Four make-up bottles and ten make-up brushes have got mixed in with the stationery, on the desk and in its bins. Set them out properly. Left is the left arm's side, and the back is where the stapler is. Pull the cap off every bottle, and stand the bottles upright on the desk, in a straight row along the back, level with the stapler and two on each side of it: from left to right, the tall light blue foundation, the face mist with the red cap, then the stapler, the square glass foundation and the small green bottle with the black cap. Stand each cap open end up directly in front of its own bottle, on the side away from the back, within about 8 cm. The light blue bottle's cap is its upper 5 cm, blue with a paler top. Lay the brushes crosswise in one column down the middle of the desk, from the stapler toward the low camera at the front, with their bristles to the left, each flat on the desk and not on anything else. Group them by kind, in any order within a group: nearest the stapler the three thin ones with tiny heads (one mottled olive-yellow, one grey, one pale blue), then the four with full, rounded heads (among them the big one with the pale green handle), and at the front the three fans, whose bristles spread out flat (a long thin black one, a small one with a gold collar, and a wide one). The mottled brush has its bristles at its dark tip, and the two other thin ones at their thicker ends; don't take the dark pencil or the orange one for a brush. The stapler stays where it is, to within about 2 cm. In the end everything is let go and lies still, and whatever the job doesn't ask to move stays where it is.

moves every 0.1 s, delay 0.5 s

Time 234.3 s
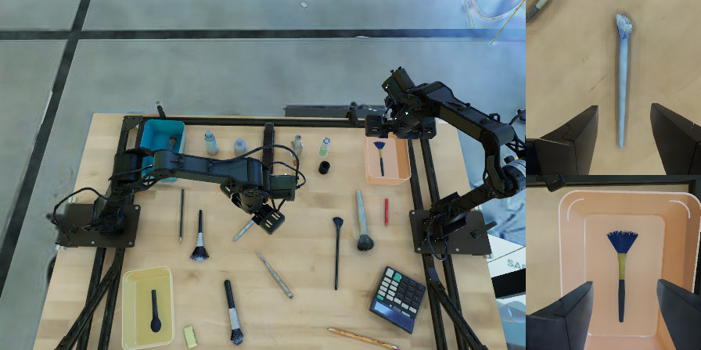C566 R604738384500599516600501494043 L499749328501600498572498430035

L500509500
L500506500500500500466
L500502500500500500466
L500500500500500500478
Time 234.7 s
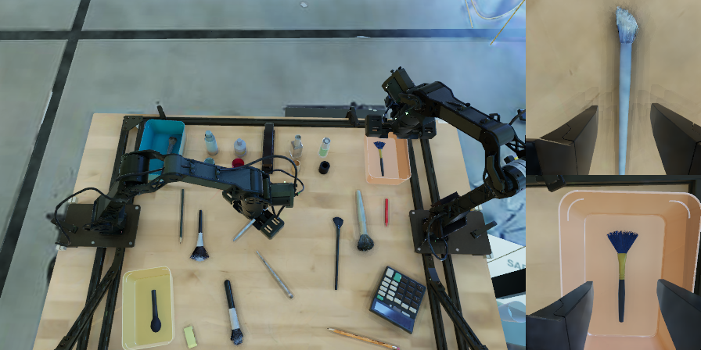C566 R604738384500599516600501494043 L499761327501600498572498431035

L500501500500500501495
L500500500500500500495
L500500500500500500495
L500485500
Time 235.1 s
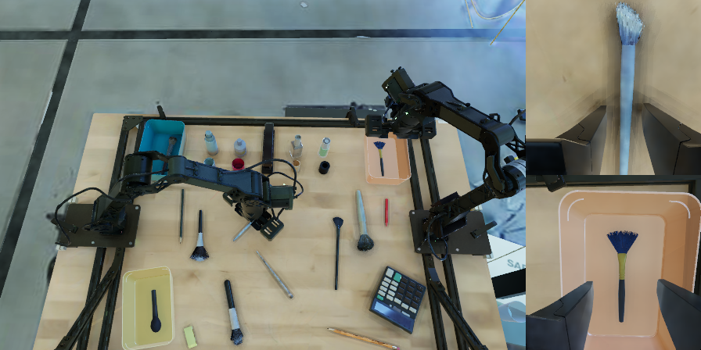C566 R604738384500599516600501494043 L499764327501600498572498431015

L499471500
L499478500
L500493499
hold
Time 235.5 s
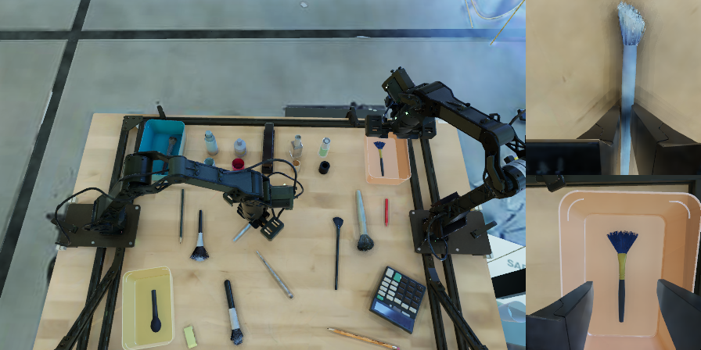C566 R604738384500599516600501494043 L499764327501600498572498431007

hold
hold
hold
hold
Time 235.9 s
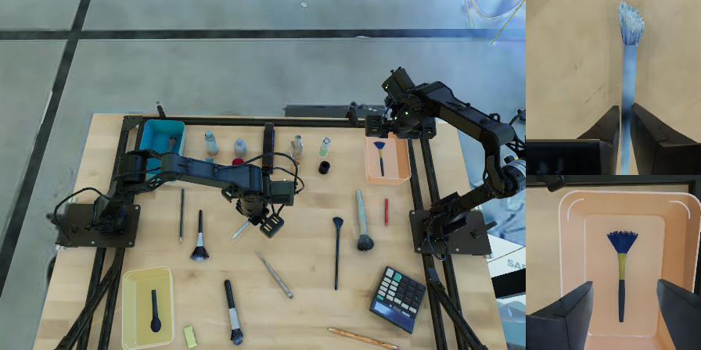C566 R604738384500599516600501494043 L498756327501600498572498431007

L500500500500480500495
L499500501499459500495
L500500500499448500495
L500500499499449500495
L501499500499449500495
L500500500499449500495
L501499501499448500495
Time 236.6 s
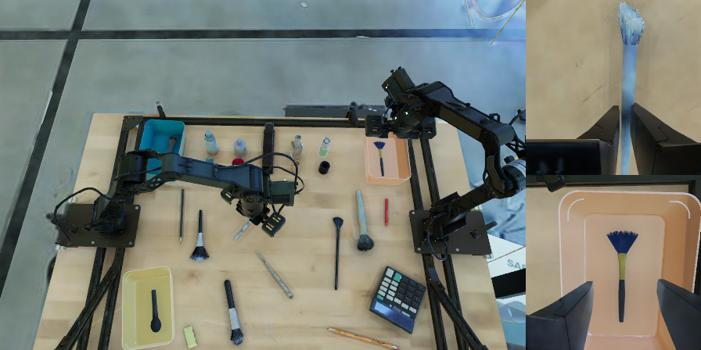C566 R604738384500599516600501494043 L499757327501600498583498444007

L500500500499449500495
L501499500499449499495
L500500500499449500495
L507500509500462500495
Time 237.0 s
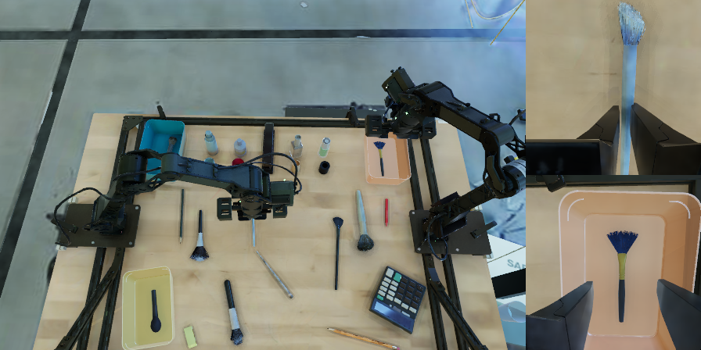C566 R604738384500599516600501494043 L500757327501600499599499513007

L514499519500474500495
L516500526500481500495
L515501526500480500495
L514502526500480500495
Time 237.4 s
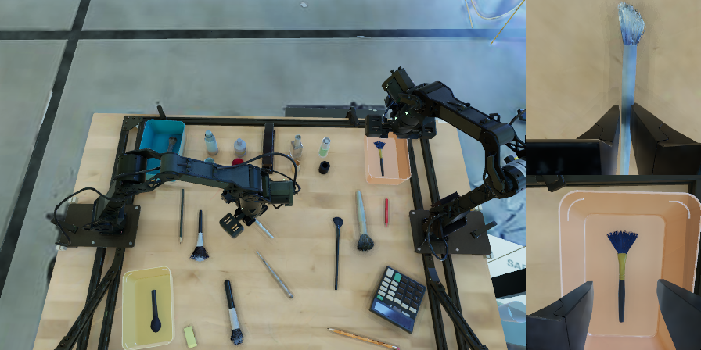C566 R604738384500599516600501494043 L500757328501600501566499575007

L513502527499480500495
L509511523499484500495
L507518517500488500495
L504515508500494500495
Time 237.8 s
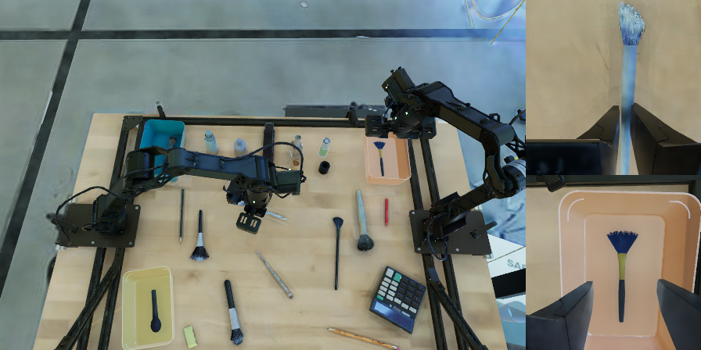C566 R604738384500599516600501494043 L506757335501600501533499594007

L502509503
L500507501
L500504500500500500514
L500502500500500500512
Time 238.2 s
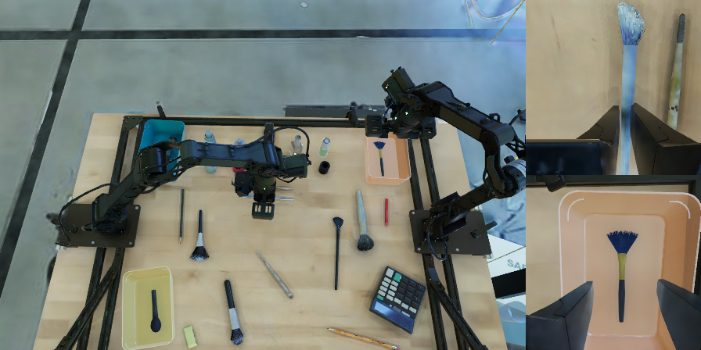C566 R604738384500599516600501494043 L510760346500600501508499600007

L501500500500500500509
hold
hold
hold
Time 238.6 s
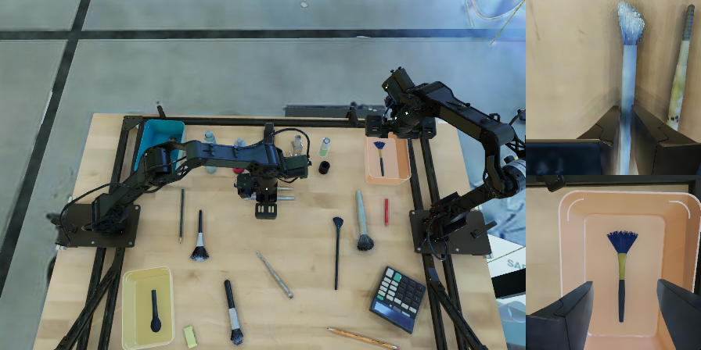C566 R604738384500599516600501494043 L511764347500600501505499600007

L500493500
L499486500
L500481500500500500518
L500479500500500500518
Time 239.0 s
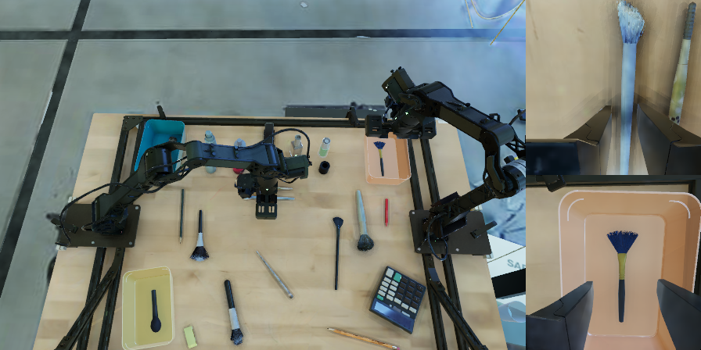C566 R604738384500599516600501494043 L511764347500600501505499600017

L500487500500500499511
L500496500
hold
hold
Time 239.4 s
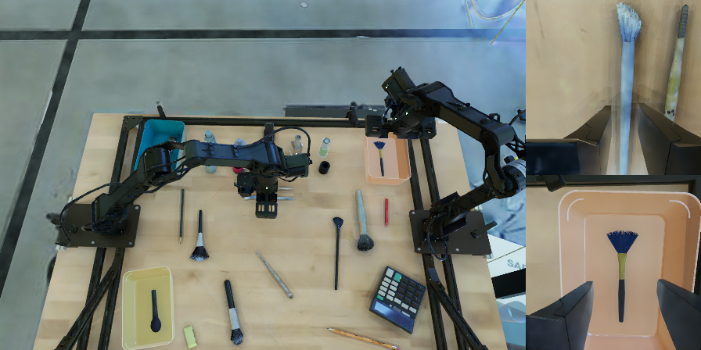C566 R604738383500599516600501494043 L511761347500600501505499600020

hold
L503498492500503500500
L511496471501513500500
L519492444501525498500
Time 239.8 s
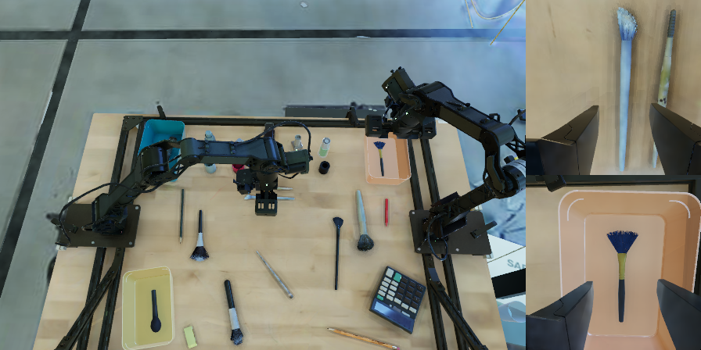C566 R604738383500599516600501494043 L511756347501600501505499600034

L521489422501535497500
L518486408501540497500
L510486404501540497500
L502486409501537497500
L496490427501530498500
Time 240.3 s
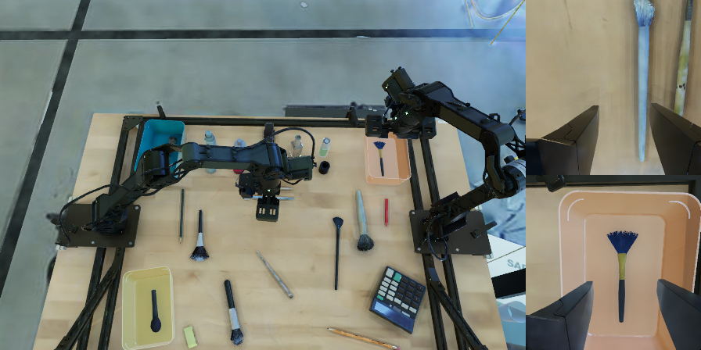C566 R604738384500599516600501494043 L514755339501600501516498599034

L496494453500519498500
L498497481500508499500
L500499497
hold
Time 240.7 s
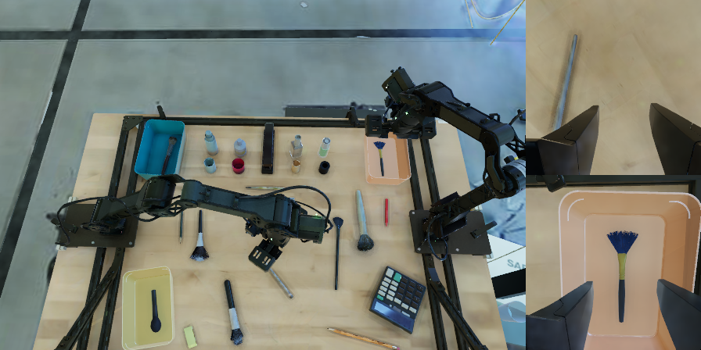C566 R604738384500599516600501494043 L519750302506600500564496576034

hold
hold
hold
L500515501501500502500
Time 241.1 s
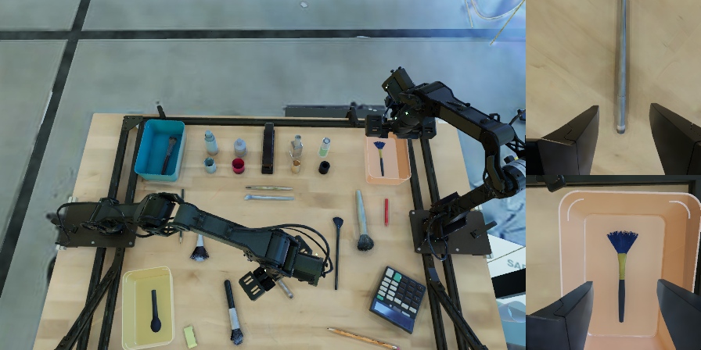C566 R604738384500599516600501494043 L517748286508600498580495560034

L500530501501500504500
L500536500501500504500
L500532500501500504500
L500523500
L500514500
L499509500501500501500
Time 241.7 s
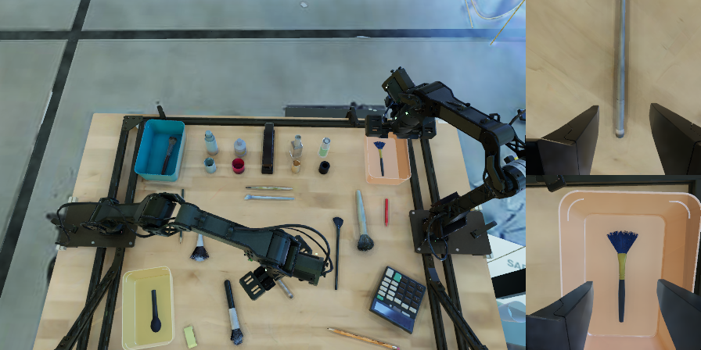C566 R604738384500599516600501494043 L517751286506600499580496560034

L501505501501500501467
L500502500500500501467
L500500500500500500479
L499500499500501500495
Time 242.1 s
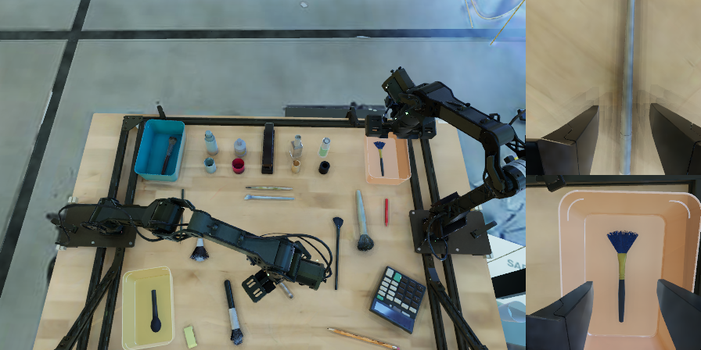C566 R604738384500599516600501494043 L517762286502600500580498560034

L501501500500500500495
L501501501500500500495
L500485500
L499470500
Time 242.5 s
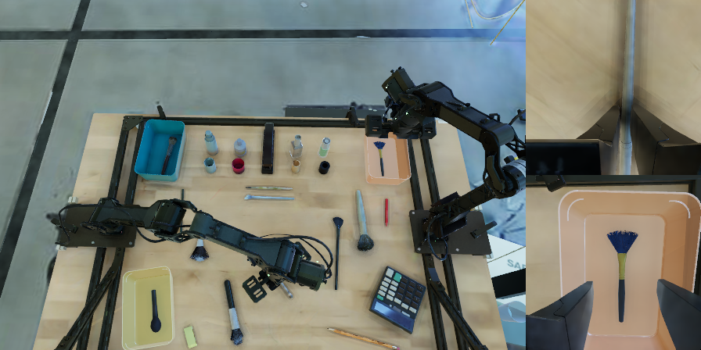C566 R604738384500599516600501494043 L517764286501600501580499560007

L500476500
L500491500
hold
hold
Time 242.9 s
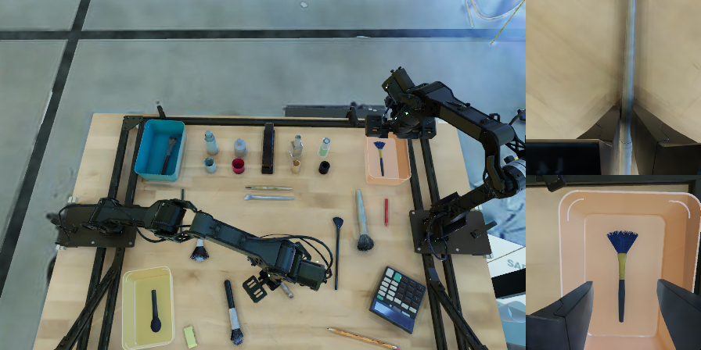C566 R604738384500599516600501494043 L517764286501600501580499559007

hold
hold
L501500500501521500495
L500501500501543500495
